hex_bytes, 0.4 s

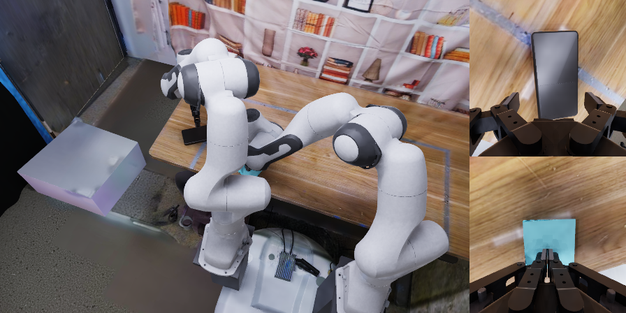R 58 1208 761, 2 100 -1, 77 -2 -64, 1. L -170 1164 982, 3 98 -19, 21 -19 -96, 85. Camera 1249, 0 83 56, 100 0 0

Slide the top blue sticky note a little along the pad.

81480D863800800800FFF800800800800800800004
